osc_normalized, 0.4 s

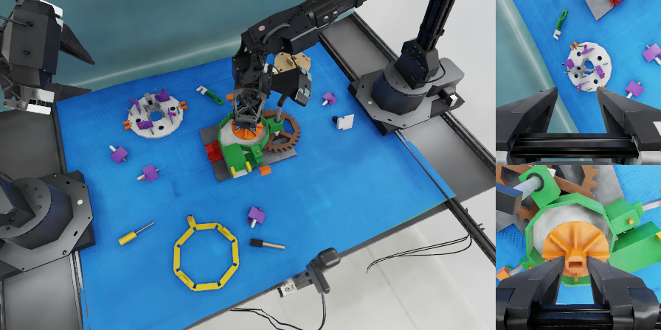R 32 -30 110, 0 2 -100, -87 50 1, 21. L 88 243 298, 22 -54 -81, -72 47 -51, 40. Camera -331 135 646, 42 -20 -89, -39 -92 2

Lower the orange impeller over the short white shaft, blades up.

[0.000, 0.002, -0.016, 0.000, 0.000, 0.000, 1.00, 0.000, 0.000, 0.000, 0.000, 0.000, 0.000, -0.26]
